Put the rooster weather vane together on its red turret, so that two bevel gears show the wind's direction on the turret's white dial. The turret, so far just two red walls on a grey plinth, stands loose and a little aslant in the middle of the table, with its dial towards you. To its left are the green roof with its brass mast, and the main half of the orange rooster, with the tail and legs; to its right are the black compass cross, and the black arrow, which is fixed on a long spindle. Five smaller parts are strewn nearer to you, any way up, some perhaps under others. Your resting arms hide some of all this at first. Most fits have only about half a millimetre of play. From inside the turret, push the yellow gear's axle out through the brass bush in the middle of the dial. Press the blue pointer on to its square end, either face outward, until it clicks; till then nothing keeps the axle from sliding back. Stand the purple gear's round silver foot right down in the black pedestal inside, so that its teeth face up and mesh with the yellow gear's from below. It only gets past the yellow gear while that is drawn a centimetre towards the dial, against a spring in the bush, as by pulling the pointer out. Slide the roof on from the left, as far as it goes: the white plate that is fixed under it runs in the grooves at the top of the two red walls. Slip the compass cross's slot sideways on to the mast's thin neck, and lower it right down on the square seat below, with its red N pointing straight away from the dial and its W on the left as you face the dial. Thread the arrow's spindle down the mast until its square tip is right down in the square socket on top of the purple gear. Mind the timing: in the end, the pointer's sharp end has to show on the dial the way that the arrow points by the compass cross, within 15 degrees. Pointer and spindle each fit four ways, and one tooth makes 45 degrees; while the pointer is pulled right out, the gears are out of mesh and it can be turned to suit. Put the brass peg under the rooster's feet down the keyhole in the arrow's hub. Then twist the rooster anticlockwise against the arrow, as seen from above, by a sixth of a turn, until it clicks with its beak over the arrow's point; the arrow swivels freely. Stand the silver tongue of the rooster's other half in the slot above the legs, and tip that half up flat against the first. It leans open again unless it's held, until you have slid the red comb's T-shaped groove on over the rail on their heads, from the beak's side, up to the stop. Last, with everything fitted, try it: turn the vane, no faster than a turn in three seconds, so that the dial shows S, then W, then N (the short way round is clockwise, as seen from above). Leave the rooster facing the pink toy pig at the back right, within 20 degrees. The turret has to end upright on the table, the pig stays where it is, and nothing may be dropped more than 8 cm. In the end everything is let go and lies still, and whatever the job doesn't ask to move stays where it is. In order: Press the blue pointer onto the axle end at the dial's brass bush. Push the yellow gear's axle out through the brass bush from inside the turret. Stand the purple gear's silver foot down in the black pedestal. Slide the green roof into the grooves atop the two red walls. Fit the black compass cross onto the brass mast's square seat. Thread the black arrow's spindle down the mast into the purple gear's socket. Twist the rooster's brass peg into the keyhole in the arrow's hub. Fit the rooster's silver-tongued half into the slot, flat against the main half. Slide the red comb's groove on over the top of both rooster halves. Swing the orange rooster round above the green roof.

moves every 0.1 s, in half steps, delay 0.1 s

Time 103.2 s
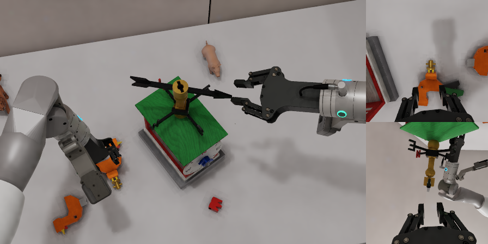C567 R522687342409535520481507402023e622630265 L458749329526596493413520456037e429659259

R509528508482494509500
R506514503491496503500
R502508502
hold
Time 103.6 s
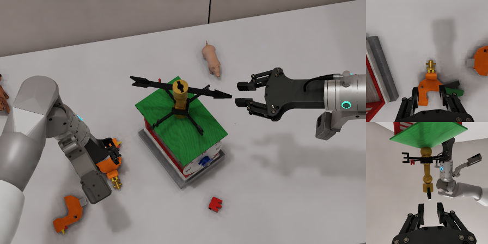C567 R522689342408534516483501401023e619632268 L458749329526596493413520456037e429659259

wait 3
R489506502
R477510504
R464514506
R460516507
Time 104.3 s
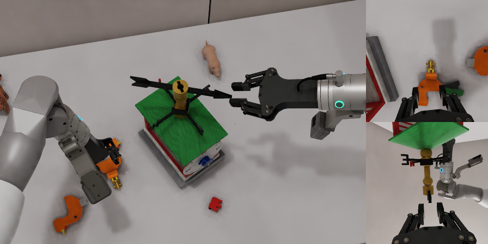C567 R517691343408535516483501401023e616633270 L458749329526596493413520456037e429659259

R465514504
R473510503
R485506503500502500477
R495502503500502500477
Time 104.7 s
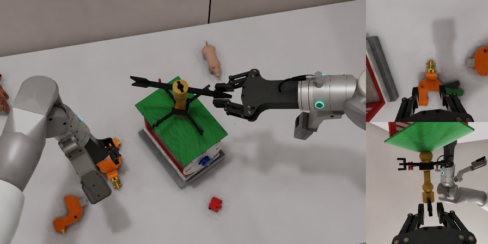C567 R513693344408535517483501402010e614634272 L458749329526596493413520456037e429659259

R500500500500500502488
R500500498500500502493
R500500500500500500493
R500500500500500500493
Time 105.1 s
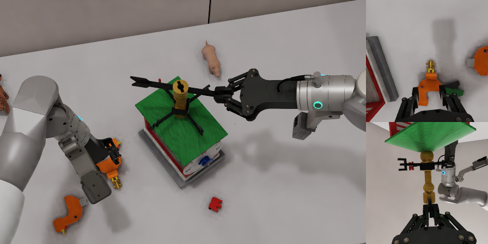C567 R513693344408534517483501402008e613634272 L458750330526596493413520456037e429660259

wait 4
L500512500
L500522500
L502542498
L502554498498500498500
L505550495
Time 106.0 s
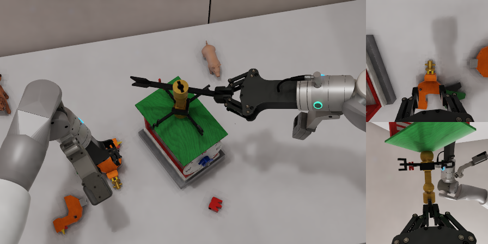C567 R513693344408534517483501402008e613634272 L458757330527596493413521456037e434663260

L505542495
L507532497
L507526495
L503514496498500502473
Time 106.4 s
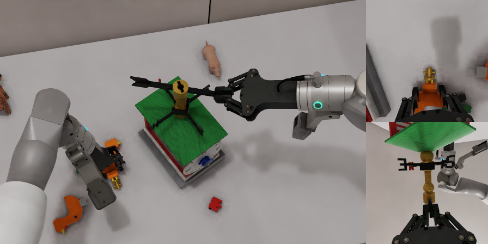C567 R513693344408534517483501402008e613634272 L459763330527596493413521455037e439666261

L500506498498500502473
L502502500500500500483
L500502498500500500484
L500502498500500500484
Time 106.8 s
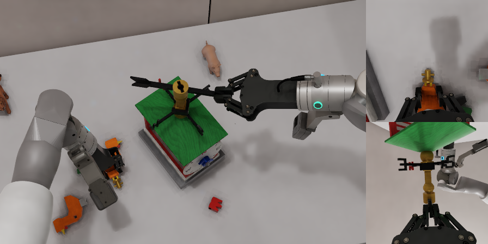C567 R513693344408534517483501402008e613634272 L459763330527596493413521455027e441667262

L500502498500502500484
hold
hold
hold
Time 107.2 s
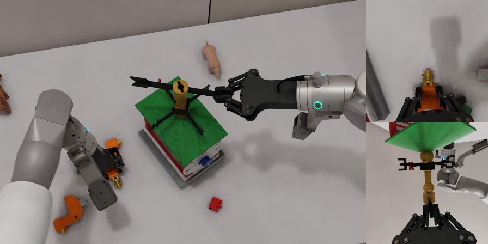C567 R513693344408534517483501402008e613634272 L459763330527596493413521456027e439666261

hold
L500488498
L500474498
L499448508507504497490
L497432516511508494490
L487440526524520488490
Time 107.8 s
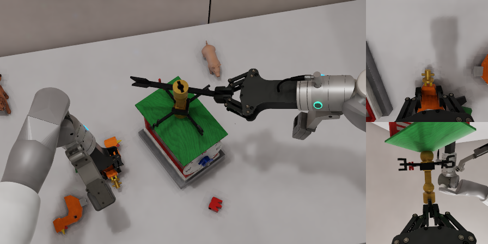C567 R513693344408534517483501402008e613634272 L459756329527596494412522459027e431663259

L483456538537530484490
L485450526538530482490
L495434515536530482490
L500402510542534481490
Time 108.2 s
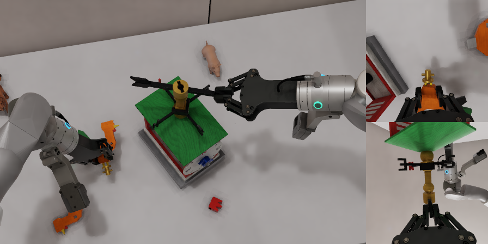C567 R513693344408534517483501402008e613634272 L455745335540591514409541493027e416656251

L503378507547538478490e422444446
L503364507549540478490e432440445
L498368502548540482490
L500366502548538480490
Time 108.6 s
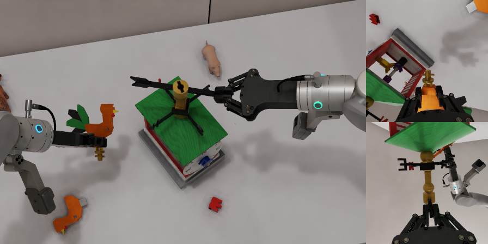C567 R513693344408534517483501402008e613634272 L456722335557578527418549530027e405649242

L500364502548538480490
L500362502546538480490
L497362504546538482490
L508370510546536482490
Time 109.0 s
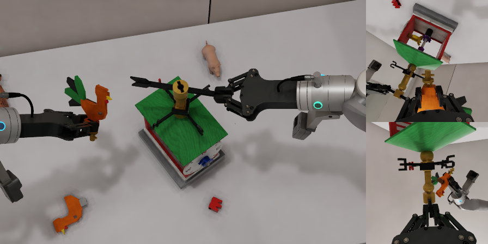C567 R513693344408534517483501402008e613634272 L458692335578555530443541571027e401643238

L522376514546536482490
L557402522544534481490
L582426531542532483490
L608462533533528485490
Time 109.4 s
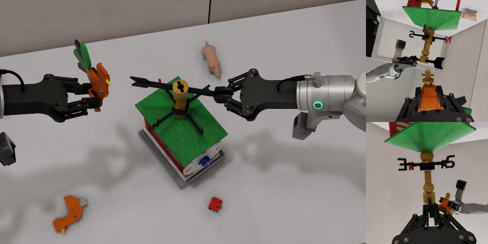C567 R513693344408534517483501402008e613634272 L471675339590536523468521592027e407643245

L617482539529524487490
L616492535524522488490
L606492533522518490490
L575502525516512493490
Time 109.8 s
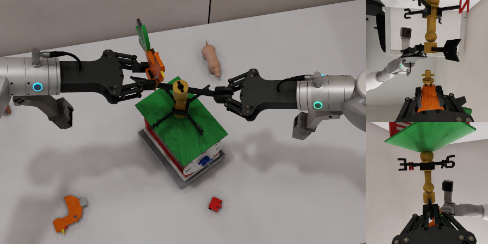C567 R513693344408534517483501402008e613634272 L493674346595526515483506598027e420647256

L550512517511508496490
L521522510504504499490
L506524503
L497514504
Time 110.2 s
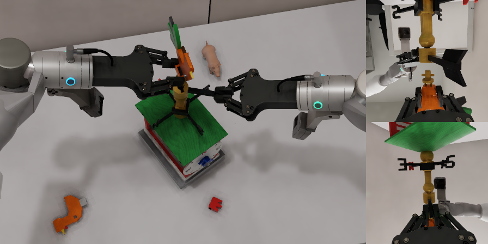C567 R513693344408534517483501402008e613634272 L498678347596525513486504599027e427650261

hold
L500494500
L500494500
L500494500
L498494502
L498496502
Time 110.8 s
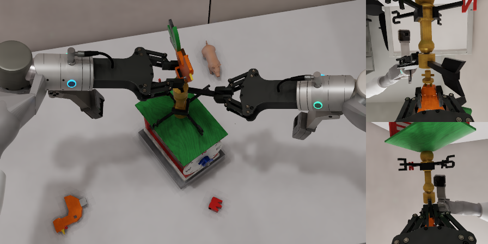C567 R513693344408534517483501402008e613634272 L498679347596525513486504599027e428651261

hold
hold
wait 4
L498504498502498500490
L497508495
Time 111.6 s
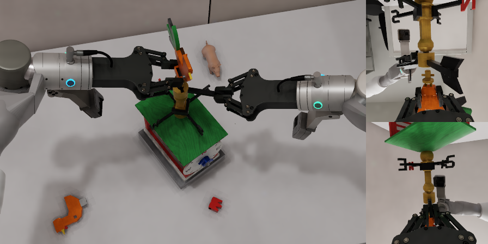C567 R513693344408534517483501402008e613634272 L498679348596524514485503599027e427651261

L495512493
L497514495500498500490
L498516498
L498516498
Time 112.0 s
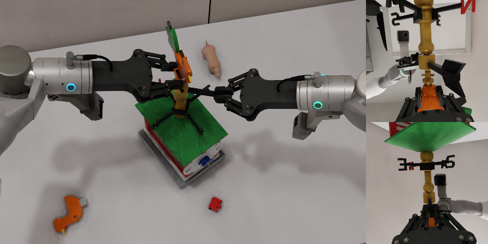C567 R513693344408534517483501402008e613634272 L497680347596524515484502599027e426651260

L498516500
L500516500
L500512498
L498510498
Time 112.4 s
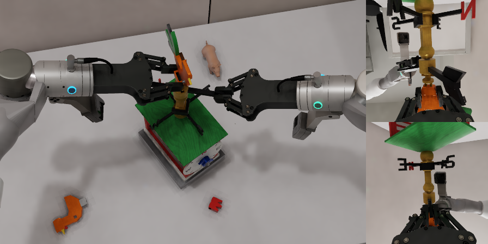C567 R513693344408534517483501402008e613634272 L497682347596524515484502599027e426652260

L498506500
L498506500
L498506500
L498506500
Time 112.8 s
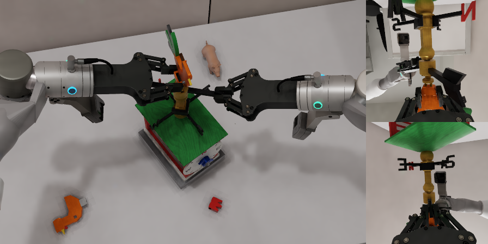C567 R513693344408534517483501402008e613634272 L497683347596524515484502599027e426652260

L498504500
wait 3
L500506500
L500512500
L500514500
L502512500
L502506500
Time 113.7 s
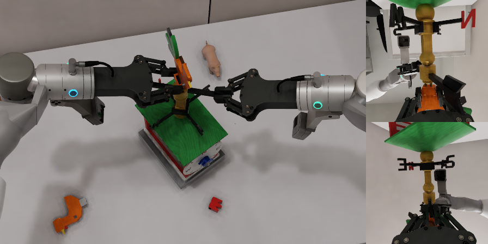C567 R513693344408534517483501402008e613634272 L497685347596524515484503599027e426653260

hold
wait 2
L500500500500490500490
L500500500500482500490
L498500498500468500490
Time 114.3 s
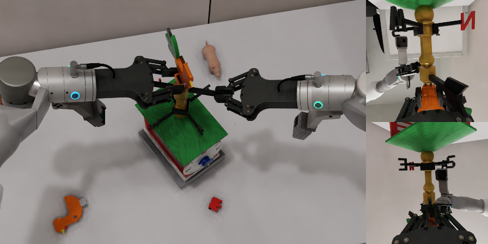C567 R513693344408534517482501402008e614634272 L498685347595524521478502597027e421653256

L498500498500456500490
R496500497 L497500493500450500490
R496500497 L497500495498450500490
L497500495498450500490
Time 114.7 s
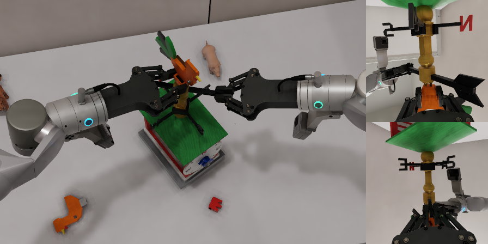C567 R513693345408534517482501402008e613634272 L498685348579524556441503581026e407653244

L497500495500450500490
L497500495500450498490
L497500495498448498490
L499500496498450500490
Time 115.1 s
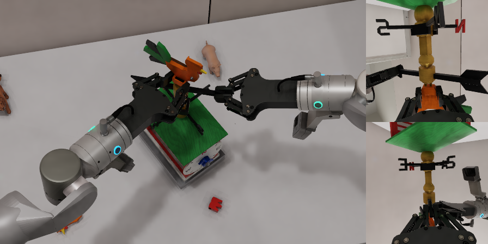C567 R513693344408534517482501402008e613634272 L497685348556523580418503557026e404655240

L501500496500452500490
L501500496500464498490
L503500496498478498490
L502500498498490500490
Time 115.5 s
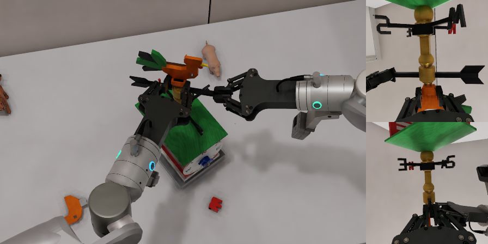C567 R512693344407534517483501402008e613634273 L497685348532523592405503532026e407659242

hold
hold
hold
R502500500500500500514 L500500498500500500514
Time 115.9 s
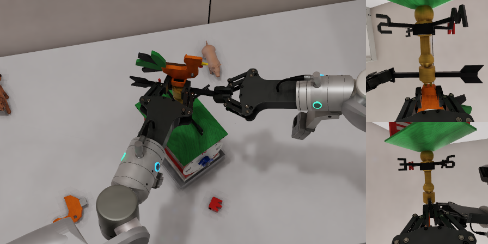C567 R513693344408534517483501402008e613634273 L497685348531523592405503531026e408660243

R502500498500500500512 L500500500500500500512
R502500500500500500509 L500498500500500500509
R503500505
R503500505
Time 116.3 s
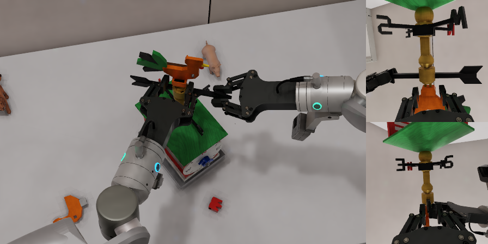C567 R513693344407534516483501401018e614634272 L497685347531524592405503531037e408660243

hold
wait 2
R511494498 L494494487
R521490496 L491492472
R544482493 L478494451498502502500
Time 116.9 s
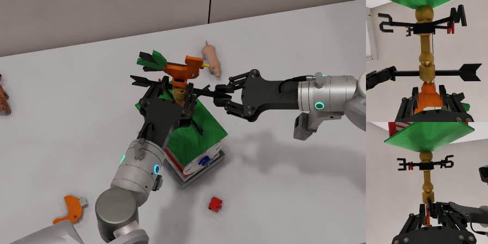C567 R515692344407534516483501401018e615633271 L496684345531523592405503531037e406659241

R559478490 L469500436495504505500
R547466496 L453536445483512515500
R525458498 L444570458473522526500
R509438497 L424592468466526533491
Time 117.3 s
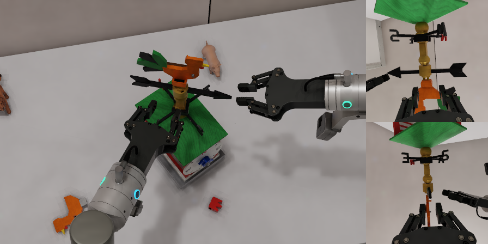C567 R524685342408535516483500401018e621630266 L487693332539541582410496544036e398653231

R502422498 L414604469461528538491
R498432502 L408608472461528540494
R498452502 L410606470461530538500
R500478500 L410608470459530537500
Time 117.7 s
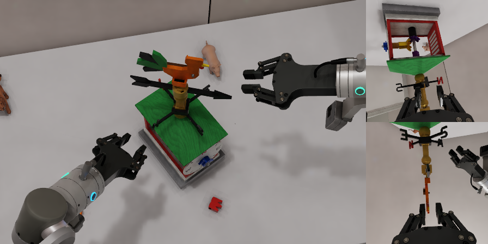C567 R524675342408534516483501401018e622628264 L473713325541570559424490564029e395647228

R500490500 L410608470461528540500
L414606471461530538500
L416608467459530537500
L420600472463526536500
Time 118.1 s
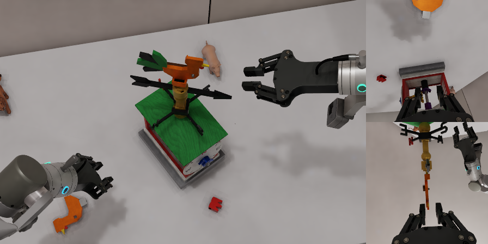C567 R524674342407534516483501401018e622627264 L454738317526594523447494584028e401644238

L428592473466526535500
L448564483475518524500
L465540490485510514500
L483518495495504507500
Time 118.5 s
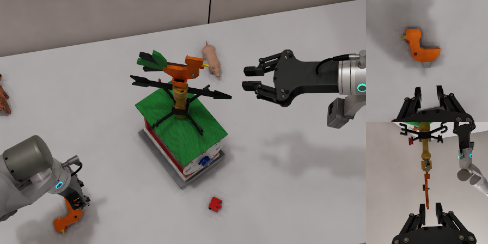C567 R524674342407534516483501401018e622627264 L445749314514599506457500590028e407643246

L492508499
L498504498
L498504498
L498504498
L498502498
hold
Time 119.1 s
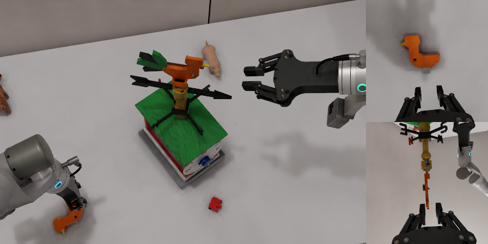C567 R524674342407534516483501401018e622627264 L444750314512599506457500591028e408643247

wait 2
L500512500
L500522500500502500500
L503540496502504498500
L503552496504506501500e516512515
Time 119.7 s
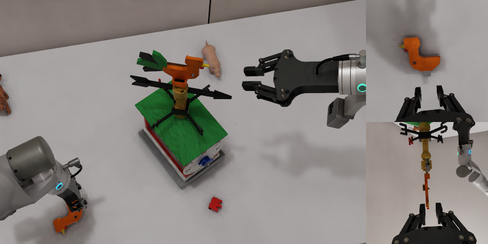C567 R524674342407534516483501401018e622627264 L444754314512599507459499591028e409645248

L505548495e519508518
L502538500
L502528502
L504526499
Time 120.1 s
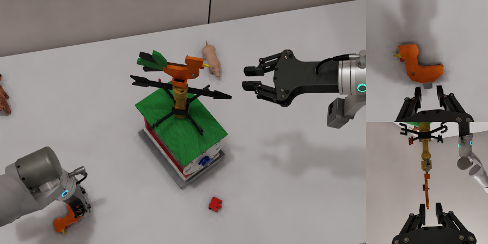C567 R524674342407534516483501401018e622627264 L445762314512599507460498592028e412647250

L504514501500500498472
L502504500500500498472
L502500500500500500484e503492505
L502500500500500500485e503492505
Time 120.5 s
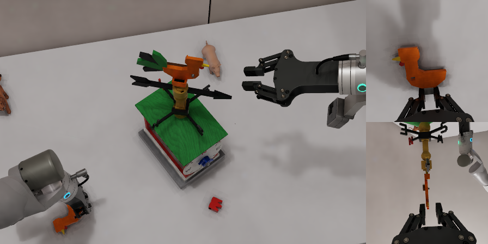C567 R524674342407534516483501401018e622627264 L445764314512599507460498592016e413648251

L502500500500500500485
hold
hold
hold
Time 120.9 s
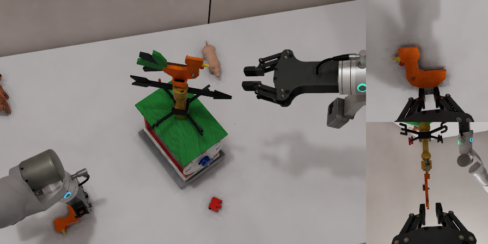C567 R524674342407534516483501401018e622627264 L445764314512599507460498592016e413648251

hold
L498486500
L498474500
L504454501
L511442498500502500490
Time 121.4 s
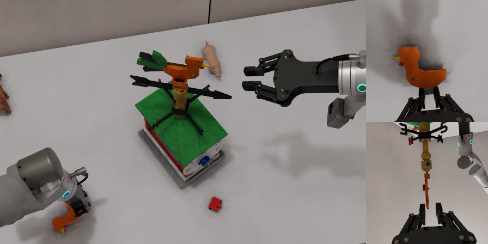C567 R524674342407534516483501401018e622627264 L446758313512599507460499592016e412645251

L540456495500508502490
L565478491499510506490
L601494481499516508490
L620496476499518508490
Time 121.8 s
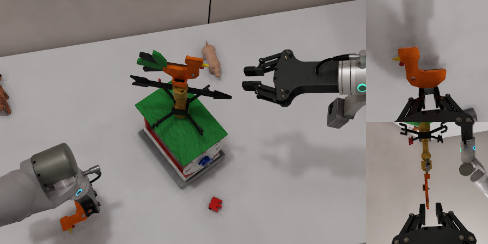C567 R524674342407534516483501401018e622627264 L460754311507600505467498594016e417642255

L631498472497520508490
L628500474497520508490
L618502476497518508490
L603502478497516508490e581498537
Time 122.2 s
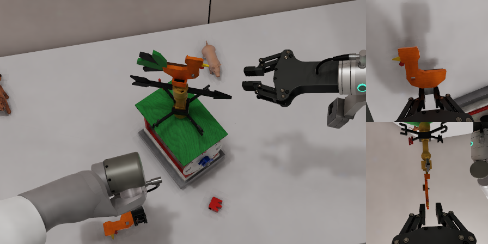C567 R524674342407534516483501401018e622627264 L482754306502600502478499598016e428643261

L569516488499510506490e565504526
L535530496501506504490
L511536498
L505534497
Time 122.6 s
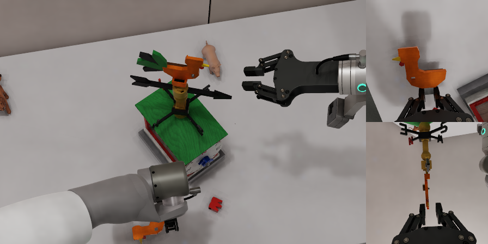C567 R524674342407534516483501401018e622627264 L492759304500600501483499599016e438646265

L500520500
L500508498
hold
hold
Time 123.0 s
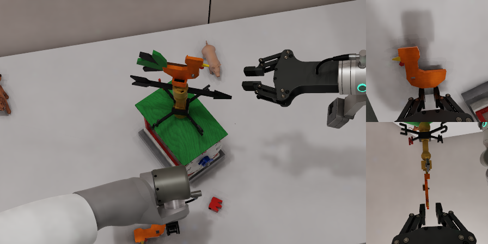C567 R524674342407534516483501401018e622627264 L492762304500600501483499599016e439648266

L500510502
L500520502
L500520500
L500516498
L500510500
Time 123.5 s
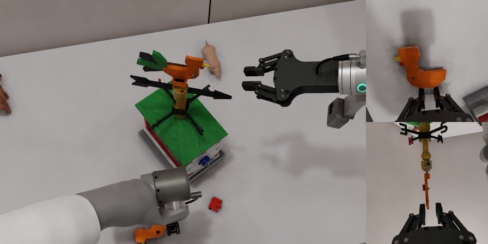C567 R524674342407534516483501401018e622627264 L492765304500600501483499599016e440650266

L500504500
hold
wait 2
L500500500500500500514
L500500500500500500512
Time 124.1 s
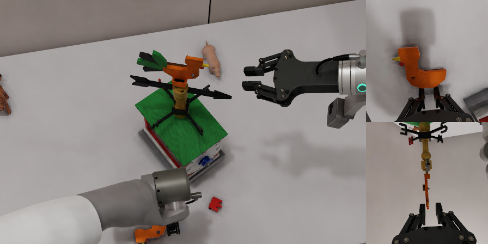C567 R524674342407534516483501401018e622627264 L492765304500600501483499599021e440650266

L500500500500500500509
hold
hold
hold
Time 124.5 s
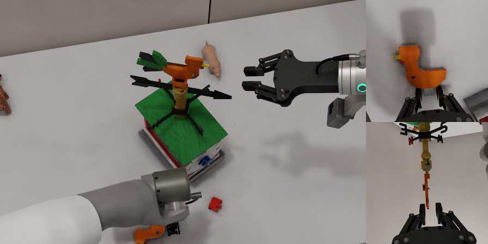C567 R524674342407534516483501401018e623627263 L492765304500600501483499599026e440650266

hold
R500508488501500496509 L500484500
R500518476501500494509 L500470500
R501540447499496484506 L498446502
R503560425498494475500 L498428500
